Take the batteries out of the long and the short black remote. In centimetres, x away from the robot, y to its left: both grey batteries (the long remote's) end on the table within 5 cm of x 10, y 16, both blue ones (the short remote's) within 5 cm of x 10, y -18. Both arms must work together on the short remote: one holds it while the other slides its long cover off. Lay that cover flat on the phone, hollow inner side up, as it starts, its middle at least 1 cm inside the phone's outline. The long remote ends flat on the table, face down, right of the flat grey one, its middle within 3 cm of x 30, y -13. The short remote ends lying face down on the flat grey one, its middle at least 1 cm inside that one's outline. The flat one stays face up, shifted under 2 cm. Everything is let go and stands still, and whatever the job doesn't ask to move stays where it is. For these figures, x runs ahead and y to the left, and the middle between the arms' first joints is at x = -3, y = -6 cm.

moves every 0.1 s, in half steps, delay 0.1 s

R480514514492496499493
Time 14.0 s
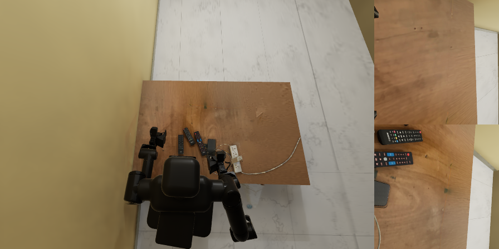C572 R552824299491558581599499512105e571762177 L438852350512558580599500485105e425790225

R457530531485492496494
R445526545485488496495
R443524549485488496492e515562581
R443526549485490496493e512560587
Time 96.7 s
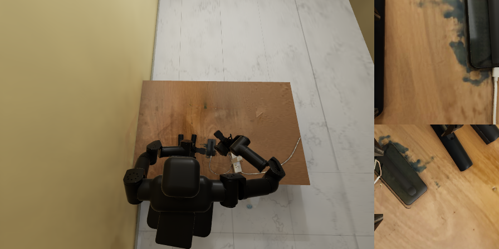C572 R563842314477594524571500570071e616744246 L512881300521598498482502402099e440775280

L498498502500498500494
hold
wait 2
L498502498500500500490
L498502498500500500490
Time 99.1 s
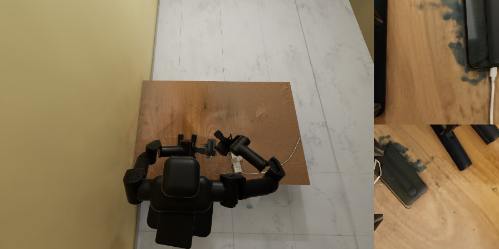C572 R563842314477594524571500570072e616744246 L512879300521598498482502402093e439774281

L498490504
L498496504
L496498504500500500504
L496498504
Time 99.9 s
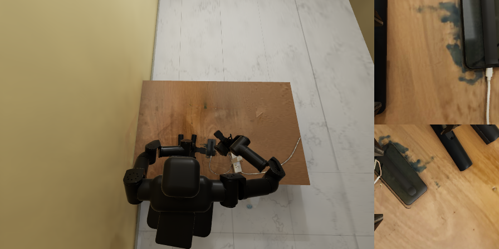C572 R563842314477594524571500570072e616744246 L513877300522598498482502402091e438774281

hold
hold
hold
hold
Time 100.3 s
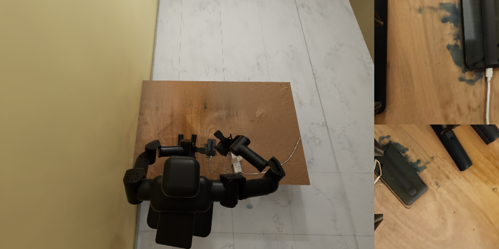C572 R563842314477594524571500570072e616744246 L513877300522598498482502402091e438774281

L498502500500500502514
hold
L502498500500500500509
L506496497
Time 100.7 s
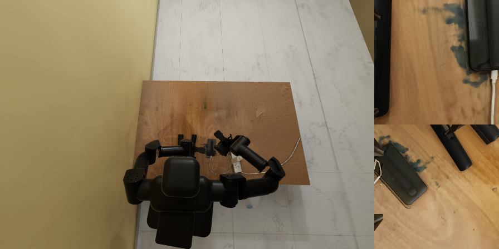C572 R563842314477594524571500570072e616744246 L511878301520598498483502402104e438774281

L506474497
L502452500500496500500
L505454507500482498493
L507470511502470496493
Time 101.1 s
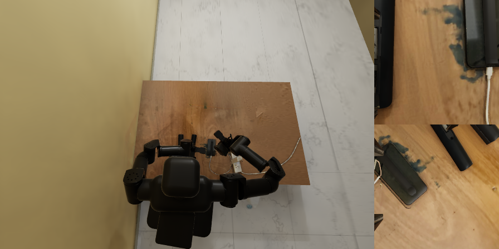C572 R563842314477594524571500570072e616744246 L512871301520598500487502401101e436775280

L503486508500464496487
L503490506498462496490
L501490510500460498487
L503490508500460498491
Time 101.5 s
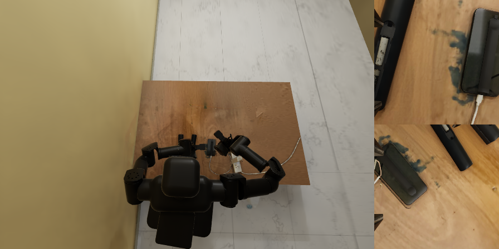C572 R563842314477594524571500570072e616744246 L510870303520598506514503401086e436779275

L509490505500460496487
L507490507499458494491
L505492505497458494486
L503492506498460496490
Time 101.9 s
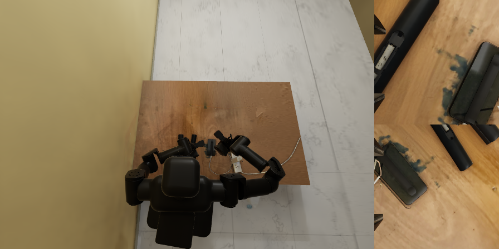C572 R563842314477594524571500570072e616744246 L511868305520597513542503409071e439784266

L503492508498460496487
L501492508498458496491e522512465
L501492508500458498487e510506481
L499494510500460498491
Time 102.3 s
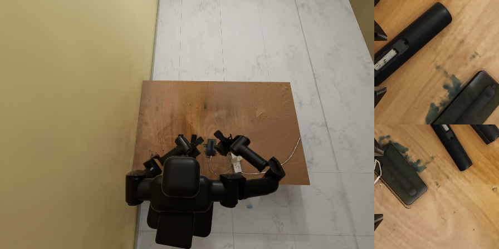C572 R563842314477594524571500570072e616744246 L511867306516597518566503425056e443787258

L499494510500460496486
L497494510500460496490
L499494508498460498486
L499494508498460498491
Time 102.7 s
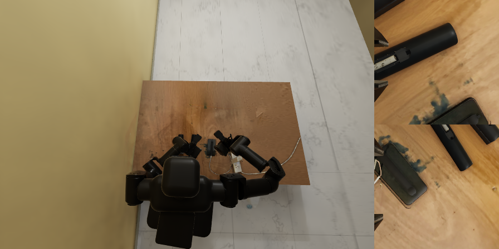C572 R563842314477594524571500570072e616744246 L510865308512597522585502447040e443787256

L499496510500460498487
L499496508500460498491
L501494506500462498487
L499494508500462498491
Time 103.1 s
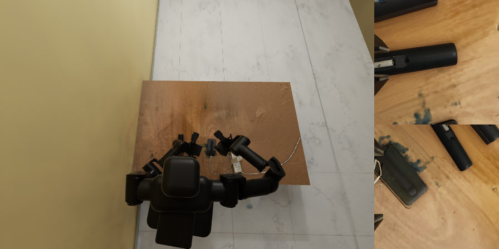C572 R563842314477594524571500570072e616744246 L510864311506597525596501473026e443788254

L500496504500478498494
L504500498500494498500
L504500498
hold
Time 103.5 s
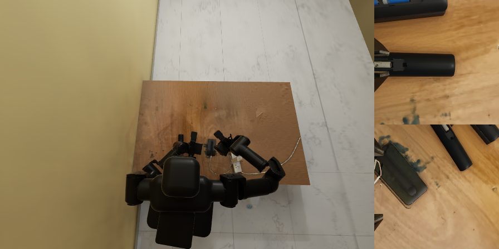C572 R563842314477594524571500570072e616744246 L509864311504597526598500483020e443788253

L504498502
L504498502
L502498500
L502516504
L503530506
L498534504
L500528504e493492529
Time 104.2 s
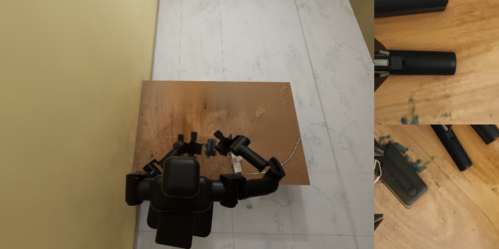C572 R563842314477594524571500570072e616744246 L510868311505597526598499483020e443788254

L500516504e489492529
L495516505
L496516504
L496516504
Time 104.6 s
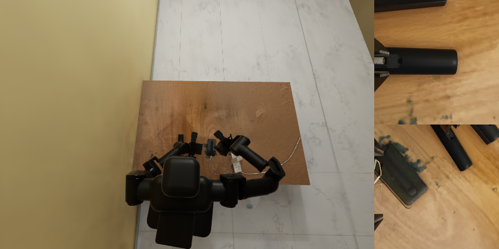C572 R563842314477594524571500570072e616744246 L511872312505597525598500483020e442787258

L499514506e497492523
L500510504e493492525
L495510505500502502493
L494512503500500502493
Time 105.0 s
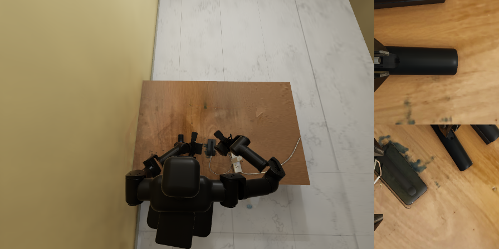C572 R563842314477594524571500570072e616744246 L511874313505597526598499482018e442786261

L496508502500500502482
L498504502500500500485
L500500502500500500492e494494515
L498500502500500500492e494494515
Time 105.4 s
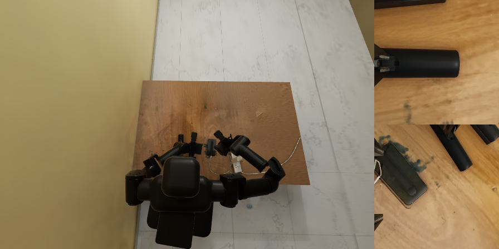C572 R563842314477594524571500570072e616744246 L512875312506597525599499483008e442785262

L495502505502502502492
L494502503
hold
hold
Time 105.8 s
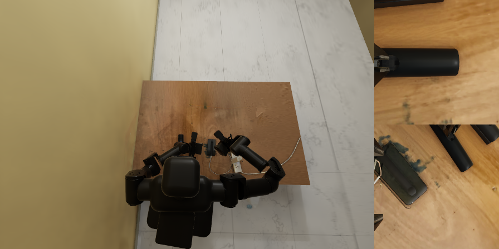C572 R563842314477594524571500570072e616744246 L511875313505596526598500482009e441785263

hold
hold
hold
hold
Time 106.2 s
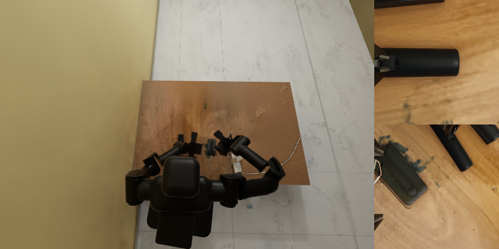C572 R563842314477594524571500570072e616744246 L511875313505596526598500482009e441785263

L500500500500500500514
L500500500500500500508
L500502500500500500506
hold
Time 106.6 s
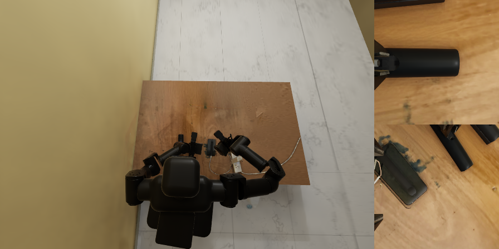C572 R563842314477594524571500570072e616744246 L511875313505596526598500482016e441785263

L500502500500500500483e496494515
L500504500500500500483e496492519
L498502502500500502491
L498502500498498500492
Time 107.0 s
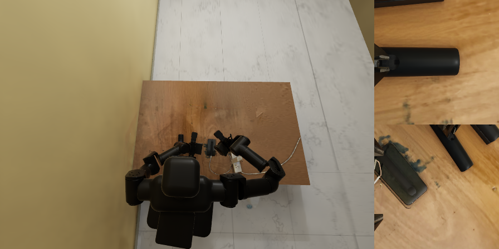C572 R563842314477594524571500570072e616744246 L511875313505596526598500482009e440784265

L498502500500500500492
hold
hold
hold
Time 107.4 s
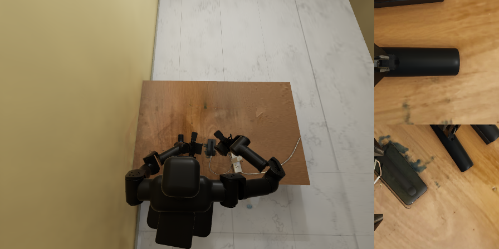C572 R563842314477594524571500570072e616744246 L511875313505596526598500482009e440784265

hold
L498486498
L498470498
L502438498498498498492
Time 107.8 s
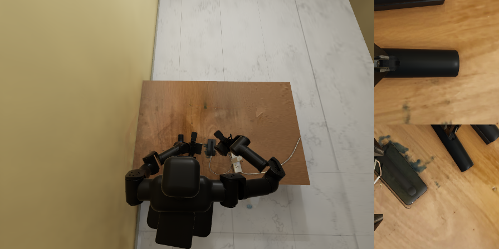C572 R563842314477594524571500570072e616744246 L510873313504596526598501482009e438784265

L506412497
L486430487502486496492
L467458474502474496492
L449488456498466498492e444514454
